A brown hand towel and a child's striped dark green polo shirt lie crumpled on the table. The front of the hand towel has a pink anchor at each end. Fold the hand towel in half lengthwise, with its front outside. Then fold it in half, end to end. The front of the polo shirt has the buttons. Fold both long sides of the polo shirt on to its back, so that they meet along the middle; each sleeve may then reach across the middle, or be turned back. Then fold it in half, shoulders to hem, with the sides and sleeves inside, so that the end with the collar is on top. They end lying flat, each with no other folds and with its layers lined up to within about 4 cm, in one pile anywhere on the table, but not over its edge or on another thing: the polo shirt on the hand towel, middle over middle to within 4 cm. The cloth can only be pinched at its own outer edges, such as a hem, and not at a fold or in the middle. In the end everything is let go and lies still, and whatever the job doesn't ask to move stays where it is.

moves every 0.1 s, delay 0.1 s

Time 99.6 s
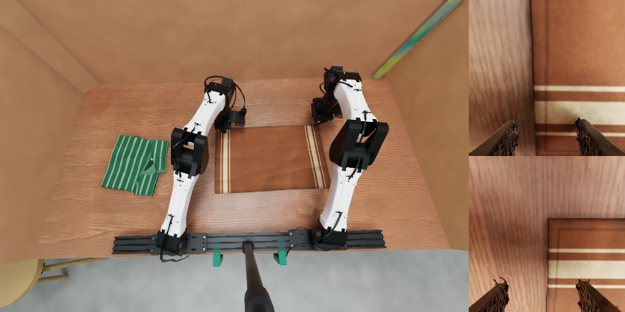C570 R591688360500600502503502400040 L488693355499600499502499400041

R497525491495501501480 L501508503500500499480
R497518492495501501480 L501508502500500499480
R497515493496501501491 L502508506502500500489
R497514494496501501500 L502508505
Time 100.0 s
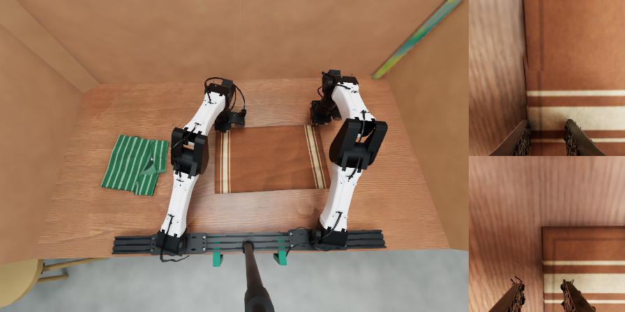C570 R591692359500600501503501400021 L487693354499600498503498400024

R497514493496501501500 L501508504
R497514494496501501500 L501508504
R497514494496501501500 L501508504
R498513495496501501479 L501508503500500500478
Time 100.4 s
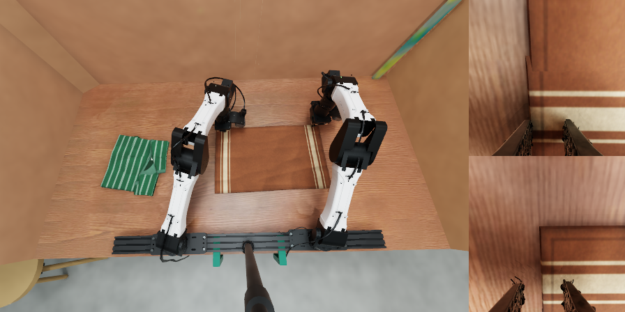C570 R590692359500600501503501400021 L488693355499600499503499400023

R499512495496501501479 L501508503500500500478
R499510496497500500490 L501508499499500500490
R499505499499500500490 L501508499499500500490
R500505499499500500490 L501508498499500500490
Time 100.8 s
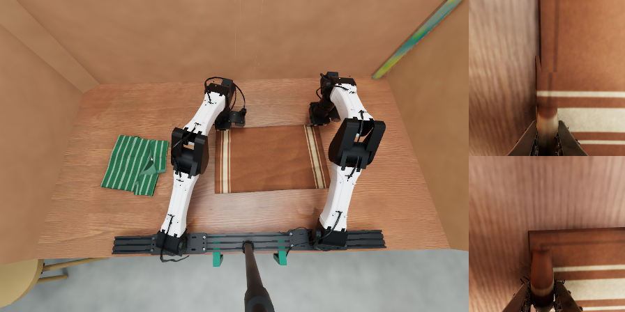C570 R590694358500600500502500400010 L488693356499600501503501400011

R499505498 L501508498
R499505498 L501508498
R499505498 L501508498
R499504498 L501508498
R499504498 L501508498
R499504498 L501508498
R499504499 L501508498
R499504498 L501508498
R499504498 L501508498
R499504498 L501508498
R501483492505500501490 L500488492504500500490
R502462486511500501490 L499467486510500500490
R503444477515499501491 L497448478514500501490
R503426477520499501491 L497430476517500501490
R506413479526499501491 L504417476523500500490
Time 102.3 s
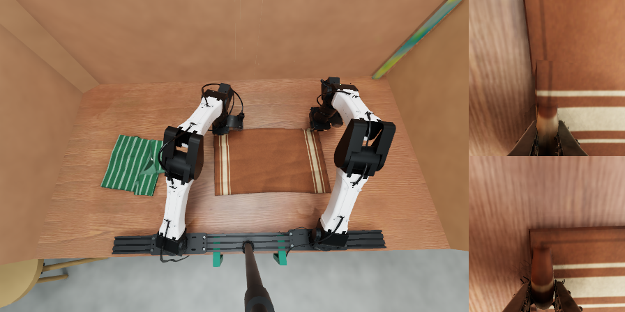C570 R589691351499600504502504400010 L485690350497600506503507400011

R508411474528499500491 L507415471526500499490
R507424463527498500491 L506427460525499500490
R505436456526498500491 L504438454524499500490
R503448449525497500491 L502451448523498500490
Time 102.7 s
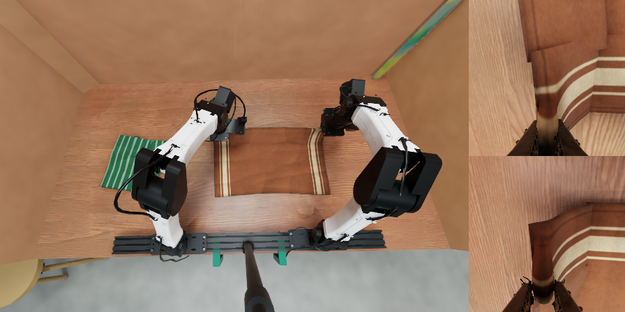C570 R590671340499596528500528404010 L486670338498595530501530405011

R503455446525497500491 L501459445523498500490
R502466443525497500491 L500470443524497500490
R501475443526496499491 L500478443524496499490
R500488444525496499491 L498490443523495499490
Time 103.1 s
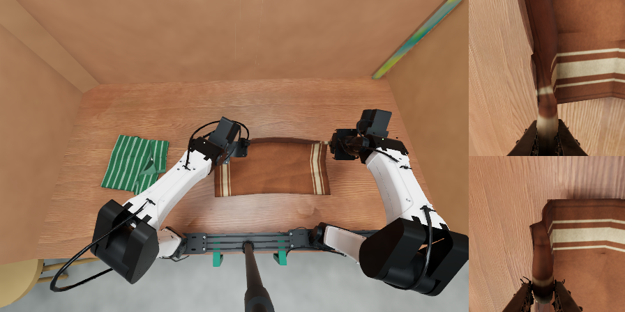C570 R592663320500587549498549413010 L488663318498586550497550414011

R498498445524495499491 L497498446523495498490
R497510451521494498491 L496510451521494498490
R496518456519493498491 L495518456518493498490
R495525463517492497491 L494527461515493497490
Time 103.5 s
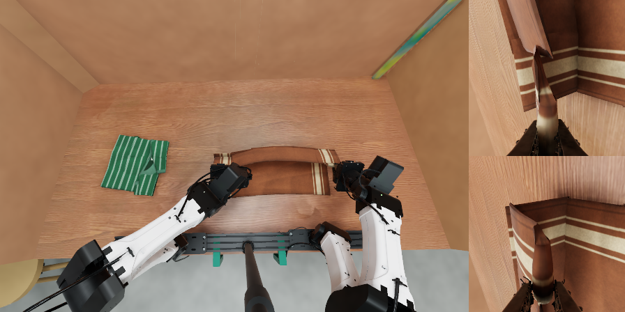C570 R593668300500576565494565424010 L489668298499575566494566425011

R495530467515492496491 L494531465514493496490
R494515483513491495491 L495517479510493495490
R494499498510490494491 L496502493507493495490
R497486507510491492491 L500490503507494494490
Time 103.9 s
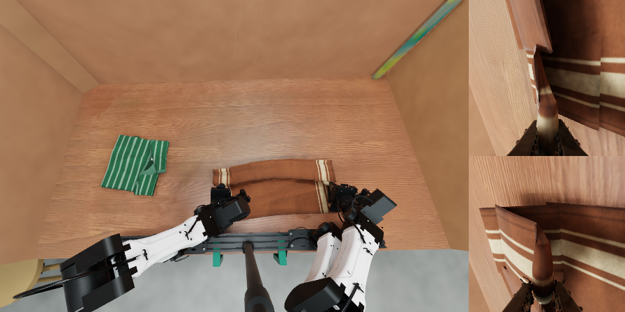C570 R592681288498571570492570429010 L487680286497569572494572431011

R500486507508494493491 L502489504506496495490
R502487506507496494491 L503491503505497496490
R502489505506497494491 L503491502504498496490
R502491504505497495491 L503492502503499497490
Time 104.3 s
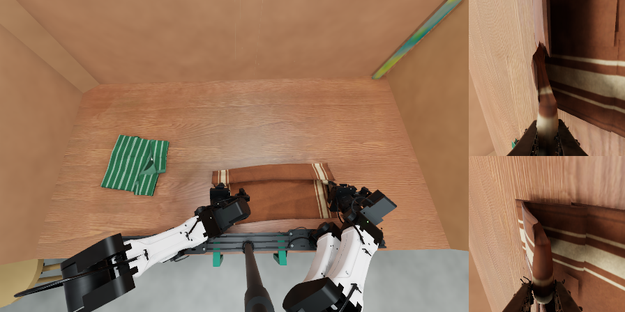C570 R592679289496568573497573432010 L487679287495567574498574433011

R502494502503498497491 L503494502502499497490
R501498500 L503495501
L502496501
L502497501
